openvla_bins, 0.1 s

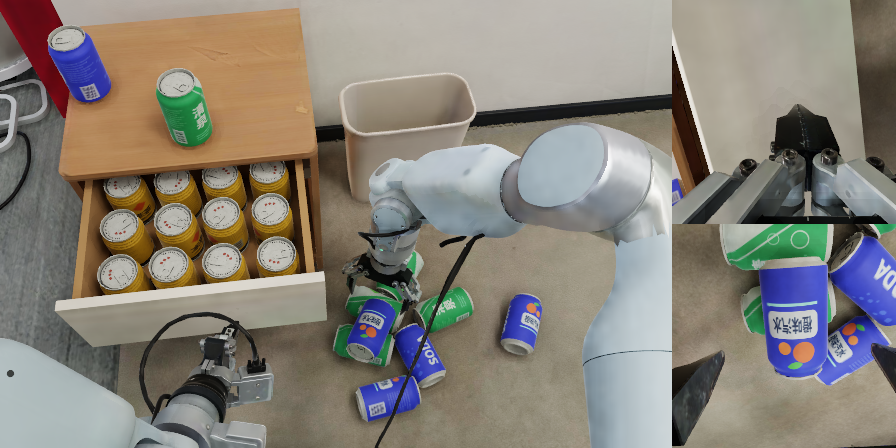R 73 143 1087, -8 64 76, 91 36 -21, 94. L -145 145 862, 10 -40 91, -8 91 41, 0. Camera 1193, 0 -51 -86

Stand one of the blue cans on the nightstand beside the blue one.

128 128 128 128 128 128 235 128 128 128 128 128 128 0
